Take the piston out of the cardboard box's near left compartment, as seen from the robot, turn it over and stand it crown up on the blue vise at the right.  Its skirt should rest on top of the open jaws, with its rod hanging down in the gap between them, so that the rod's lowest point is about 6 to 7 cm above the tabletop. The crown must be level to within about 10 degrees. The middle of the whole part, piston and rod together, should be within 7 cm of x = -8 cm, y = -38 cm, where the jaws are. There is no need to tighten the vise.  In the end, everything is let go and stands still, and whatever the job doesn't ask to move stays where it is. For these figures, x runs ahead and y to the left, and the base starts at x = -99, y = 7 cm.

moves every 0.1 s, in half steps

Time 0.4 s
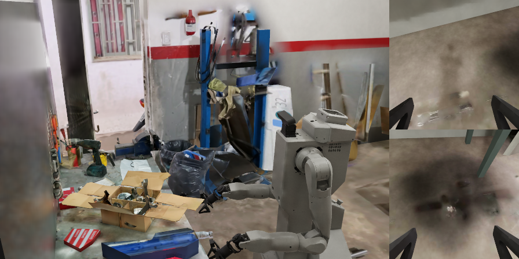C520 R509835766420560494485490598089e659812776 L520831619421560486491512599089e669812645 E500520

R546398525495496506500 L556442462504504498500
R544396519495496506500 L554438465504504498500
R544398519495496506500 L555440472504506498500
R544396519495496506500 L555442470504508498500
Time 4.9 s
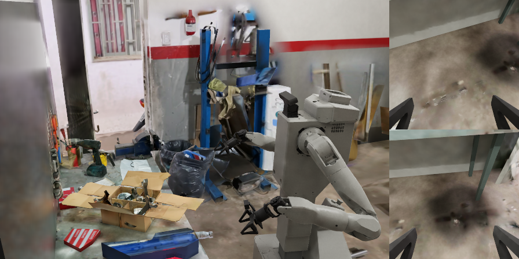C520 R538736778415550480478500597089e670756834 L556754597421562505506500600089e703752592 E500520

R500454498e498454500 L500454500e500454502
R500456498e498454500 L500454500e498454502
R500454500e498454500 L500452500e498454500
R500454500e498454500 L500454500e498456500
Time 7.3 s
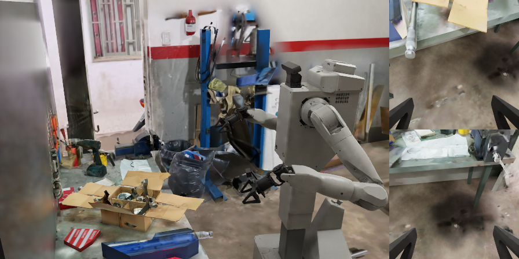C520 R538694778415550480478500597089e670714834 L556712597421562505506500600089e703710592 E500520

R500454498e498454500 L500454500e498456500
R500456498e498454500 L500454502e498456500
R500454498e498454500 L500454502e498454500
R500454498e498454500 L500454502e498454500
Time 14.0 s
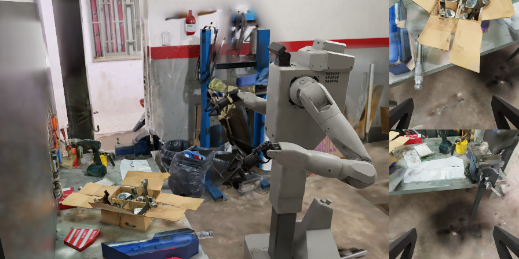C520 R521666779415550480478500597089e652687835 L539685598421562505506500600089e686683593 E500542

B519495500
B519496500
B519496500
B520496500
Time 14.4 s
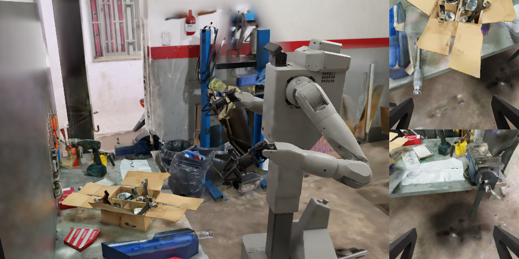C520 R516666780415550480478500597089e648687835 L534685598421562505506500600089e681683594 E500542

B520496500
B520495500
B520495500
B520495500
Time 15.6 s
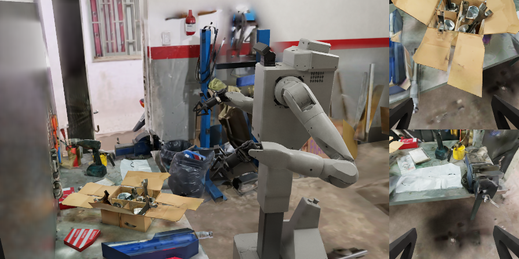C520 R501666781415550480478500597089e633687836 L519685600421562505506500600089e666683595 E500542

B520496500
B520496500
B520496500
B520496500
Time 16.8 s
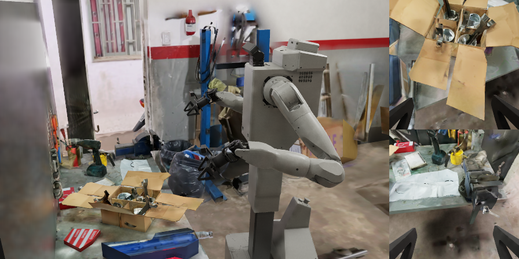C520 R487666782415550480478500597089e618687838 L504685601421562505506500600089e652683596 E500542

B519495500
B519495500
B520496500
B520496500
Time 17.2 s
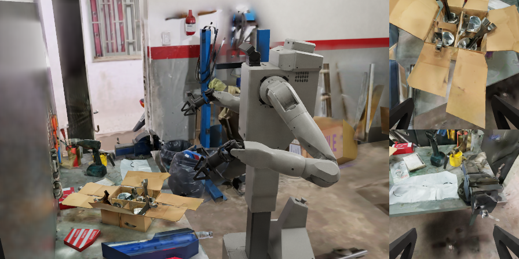C520 R483666783415550480478500597089e614687838 L500685601421562505506500600089e647683597 E500542

B520496500
B520496500
B520496500
B520496500
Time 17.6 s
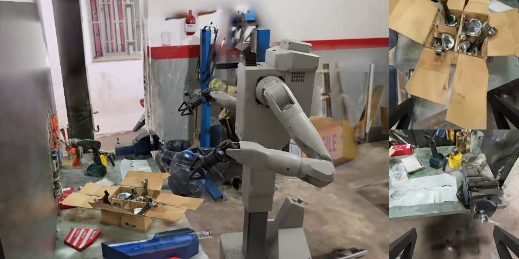C520 R477666783415550480478500597089e609687838 L495685601421562505506500600089e642683597 E500542

B519495500
B519495500
B519495500
B520496500
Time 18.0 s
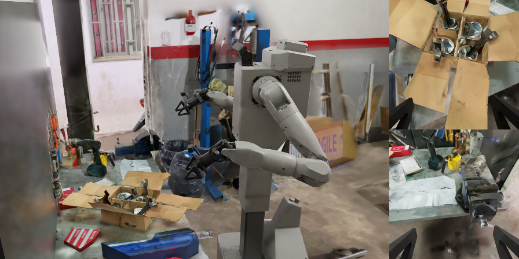C520 R472666783415550480478500597089e604687839 L490685602421562505506500600089e637683597 E500542

B520496500
B520496500
B520496500
B519495500
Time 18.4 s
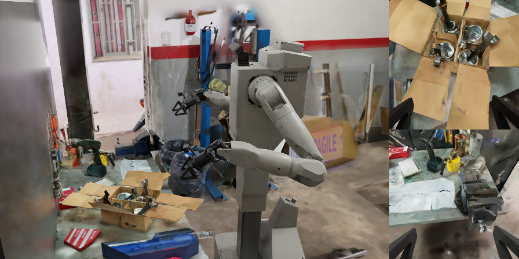C520 R467666784415550480478500597089e599687839 L485685602421562505506500600089e632683598 E500542

B519495500
B519495500
B520496500
B520496500
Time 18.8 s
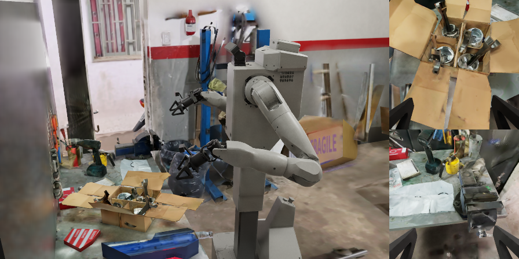C520 R462666784415550480478500597089e594687840 L480685603421562505506500600089e627683598 E500542

B520496500
B520496500
B520496500
B520495500
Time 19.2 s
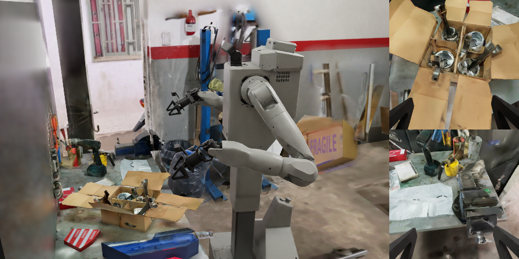C520 R457666784415550480478500597089e589687840 L475685603421562505506500600089e623683598 E500542

B515496500
B510497500
B505498500
hold
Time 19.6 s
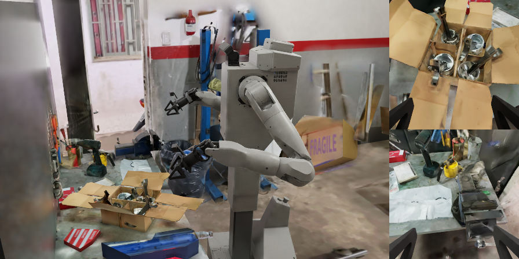C520 R455666785415550480478500597089e586687840 L472685603421562505506500600089e619682598 E500542

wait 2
L487516489499504494500
L474536475499508488500
L464546462497510486487e465430416
L460542458496510485487e460414405
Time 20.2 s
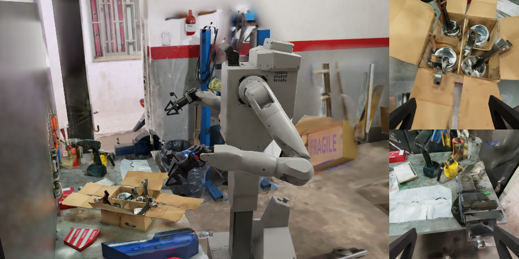C520 R455666785415550480478500597089e586687840 L469692600426566508510499600083e616678592 E500542

L460548458496512483493e452408404
L458554463496510485492e447414416
L459550468495508487492e445426430
L463536474497506492495e450436444
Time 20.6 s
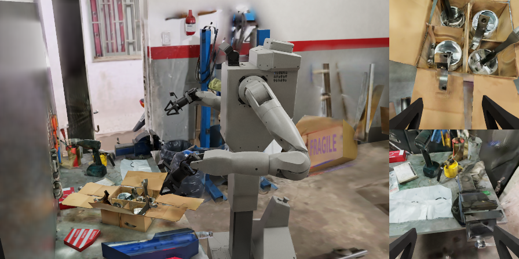C520 R455666785415550480478500597089e586687840 L462704595433574512517499599068e608664578 E500542

L470518479496504496500
L476510483
L483506492500502498500e477458473
L488508499e479454472
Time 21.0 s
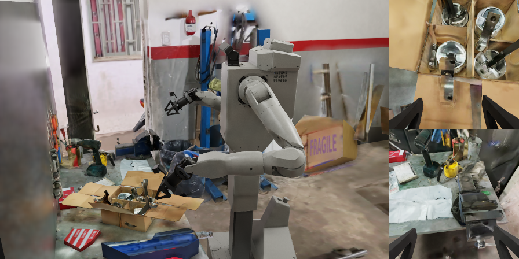C520 R455666785415550480478500597089e586687840 L458708593435575514519499598068e602659573 E500542

L487502495
L485502492
L488506501e483478488
L490508501e484472484
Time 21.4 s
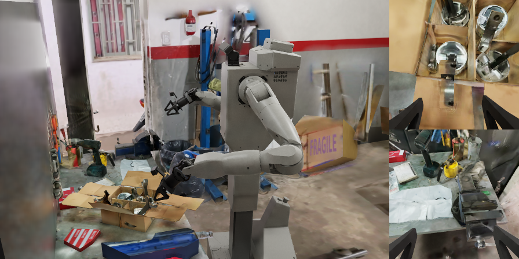C520 R455666785415550480478500597089e586687840 L457710594436575514519499598068e599654570 E500542

L490502497
L489492493
L492492497
hold
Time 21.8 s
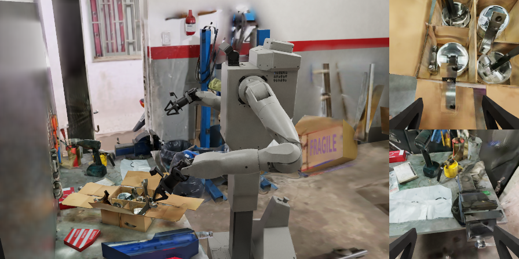C520 R455666785415550480478500597089e586687840 L455709593435575513519500598068e597652568 E500542

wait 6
L490508499500502502492
L478520498500506502492
L464530498500506502489
L456526499500504502493
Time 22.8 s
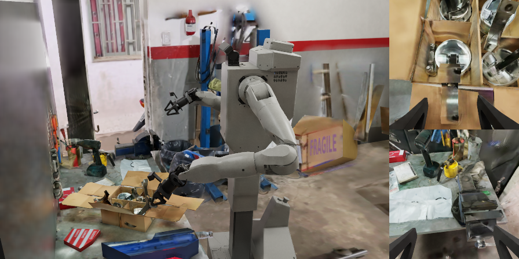C520 R455666785415550480478500597089e586687840 L452717593436576514522500598054e593655569 E500542

L460510500e465512504
L466508502500502504493e471510505
L472506499498500502493
L474506499
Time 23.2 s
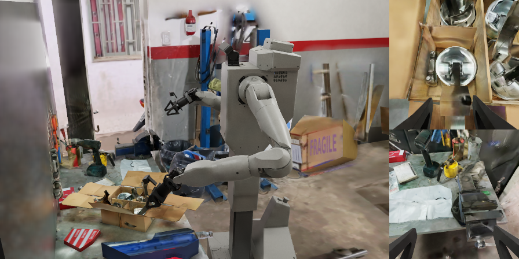C520 R455666785415550480478500597089e586687840 L446720593435575514523501597046e588659571 E500542

L479508506
L487510505
L490504503
L490502503
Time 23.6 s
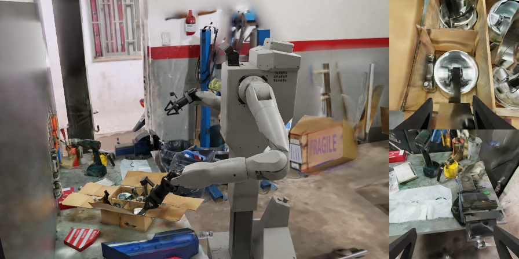C520 R455666785415550480478500597089e586687840 L444723593435575514522501597046e585662572 E500542

L490506503e488494499
L492508503e488494499
L490502501
L492494497500500502460
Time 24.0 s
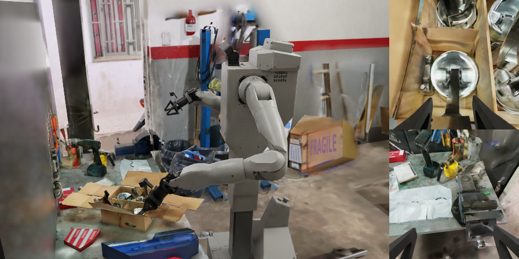C520 R455666785415550480478500597089e586687840 L442725594436575514523501597038e583662573 E500542

L496494498500500502460
L500498500500500500470
L500498498500500500482
L500498498500500500482
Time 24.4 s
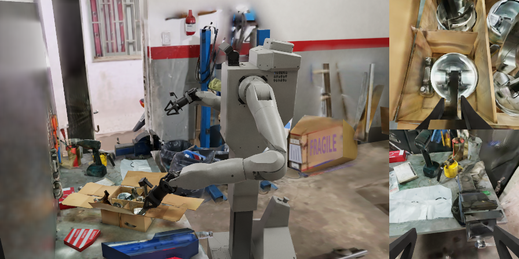C520 R455666785415550480478500597089e586686841 L442724594435575515523500597019e583662573 E500542

L500498498500500500482
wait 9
R497496490503494506500 L500488498
R494494481509488511500 L500478500
R495498473514482518500e497410586 L500462500
R493496469516478522500e492396594 L498446498
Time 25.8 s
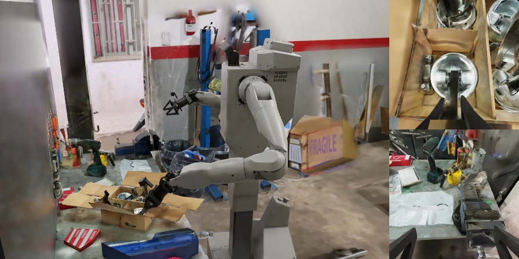C520 R453664781413542476471494596089e586680848 L443723594437576515523500597019e584661572 E500542

R492500463520474524500e487396587 L496424500
R492502457521470526500e481412570 L490404501
R497502470514480518500e485444543 L486420503501502508490e497452476
R498504482511486511500 L480412502501502512490e495446475
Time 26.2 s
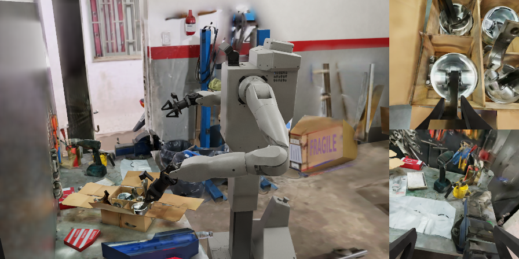C520 R452664775411531466459479589089e583666859 L445715594439578515522499597019e584655569 E500542

R494498479510486515500 L482402502499502508490
R494500477511486513500 L481400504499502508490
R494498477511484513500 L479394506501502510490
R493494475512482517500 L481392506501500510490e495434475
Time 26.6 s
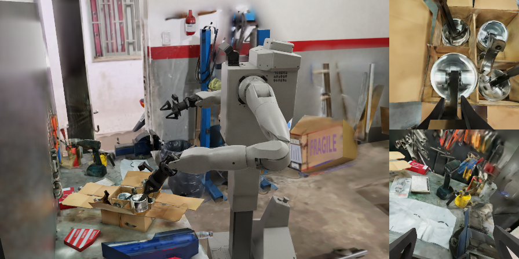C520 R451664770412525459452468582089e580661862 L444702594439578515522499598019e584647565 E500542

R494496479510486515500 L487404507501502508490e495430475
R492494479512486517500 L486402519509504509490
R491490473512482519500 L481396530515502510490
R492494477510484515500 L484410535515502508490
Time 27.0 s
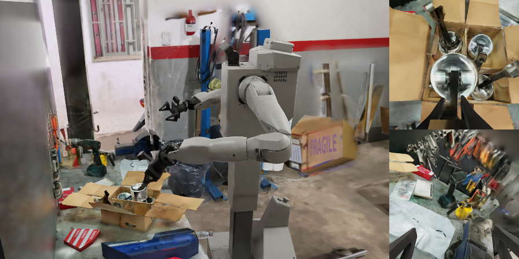C520 R450664764415518450448457574089e576657865 L444689596439577520522493597019e583639562 E500542

R490488477512484519500 L489428545521504506490e491458489
R489490471514480524500 L490436553530504505490e491460489
R490492465516476524500 L488434557534504506490
R485486468517478526500 L482432558533504508490
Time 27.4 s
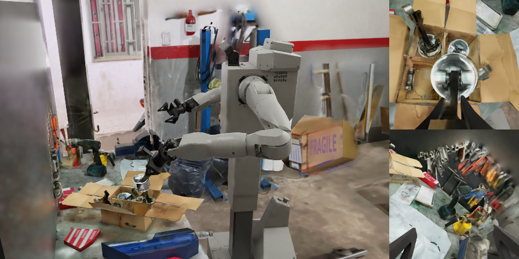C520 R449664758421511440446442561089e569654867 L445684605441574534523475594019e582635561 E500542

R483482468515478526500e464500496 L483442563535504508490
R485482466515478526500e467510492 L489454567538504506490e490504501
R483482468513478528500 L491456567538504504490e490498501
R485484466513478528500 L489448563536504506490
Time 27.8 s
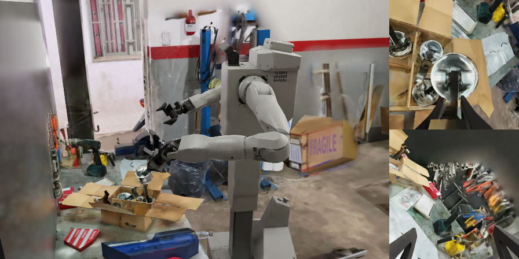C520 R448663751430505429448428546089e563654866 L446684616444567549522456587019e581638562 E500542

R483482468513478528500 L484438559535504510490
R485482466513478526500 L485440565539504508490
R483482466513478526500 L491448569542504504490
R483482466513478526500 L493448570542504504490e487514507
